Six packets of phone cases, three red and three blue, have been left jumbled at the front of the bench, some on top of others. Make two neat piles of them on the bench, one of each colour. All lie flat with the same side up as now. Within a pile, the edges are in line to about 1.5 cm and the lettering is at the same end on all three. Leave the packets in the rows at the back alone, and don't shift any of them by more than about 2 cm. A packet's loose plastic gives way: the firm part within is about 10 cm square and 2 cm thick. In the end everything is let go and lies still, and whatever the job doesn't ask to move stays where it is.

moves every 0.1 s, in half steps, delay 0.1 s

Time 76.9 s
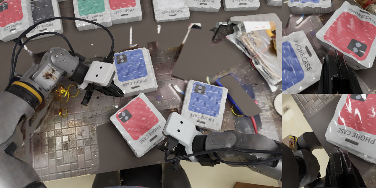C573 R510649262430571508540530587000e578594241 L489646301575562477473497404000e438610266

hold
Re500502500
R498500506504498502500e500504502
R495498512508494505500e500506504
R493494520514490507500e499512508
R490492527518488507500e501516510
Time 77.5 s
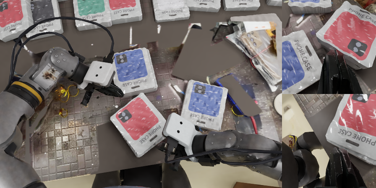C573 R510649263429570507536528589000e578595242 L489646301575562477473497404000e438610266

R488490535522486507500e501522512
R487486543525484510500e501526512
R489482547529484510500e501528508
R492480554533486510500e502532506
R496478558535488510500e502536502
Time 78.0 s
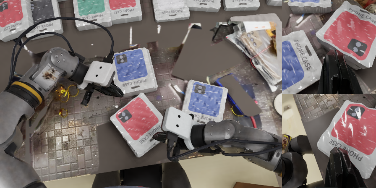C573 R508649269424564508525518595000e578601243 L489646301575562477473497404000e438610266

R504478562537490511500e502540498
R514476567538494509500e503542492
R525478572538498507500e503542488
R539480573538504503500e503542482
R553486572536510498500e502542476
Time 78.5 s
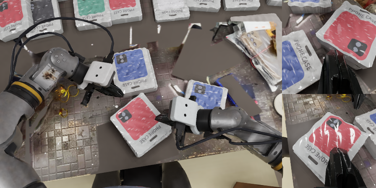C573 R511647282419556519521496598000e579611241 L489646301575562477473497404000e438610266

R570492567532516494500e502542470
R584496564529520490500e500538466
R598504557523524485500e501534462
R609508545519528481500e499530460
R618514532513530479500e499524458
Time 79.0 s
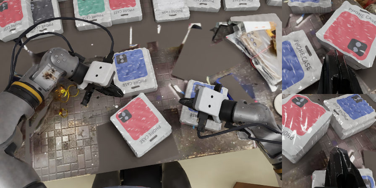C573 R527651292427557537532481593000e579619234 L489646301575562477473497404000e438610266

R621516520509530479500e497520458
R618518510505528478500e497516462
R610518499501526480500e496512464
R599516493499524480500e496508468
R583512489499522484500e496506472
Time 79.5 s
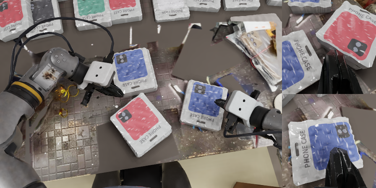C573 R551657293445567551547475584000e579623225 L489646301575562477473497404000e438610266

R563506488499516488500e497504478
R543502493501510492500e499502486
R522498499502506496500e498500494
R508496501
R502496500
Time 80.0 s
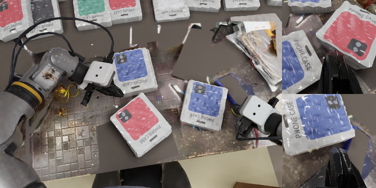C573 R562659291455571554553473580000e578624221 L489646301575562477473497404000e438610266

R502496502
R500494502
R500494502
R500496502
hold
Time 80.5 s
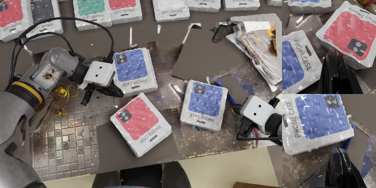C573 R562659291455571555553472580000e578624220 L489646301575562477473497404000e438610266

L508500503e504500504
L527502510498496502500e517500511
L557504522496490506500e535498522
L584506530495484510500e552496532
L600510533497480514500e566494534
L606518529499478520500e578492533
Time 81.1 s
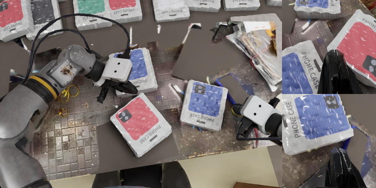C573 R562659291456571555553472580000e578624220 L500647305574564480478495403000e445610270

L605522523500478526500e584488530
L595526514504478530500e587486522
L578528509508480531500e581486513
L560526504510482531500e570488507
L540520501510486527500e556490502
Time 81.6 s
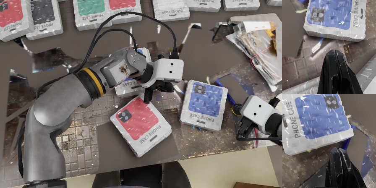C573 R562659291456571555553472580000e578624220 L525653307561579492493495400000e463608275

L522512501507490518500e536492498
L510502505505496508500e518494499
L504498504
L500498504
L502496502
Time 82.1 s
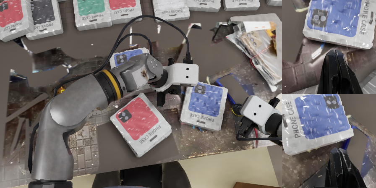C573 R562659291456571555553472580000e578624220 L528655306556583496497497400000e469607275

L502496502
L502496502
hold
hold
hold
hold
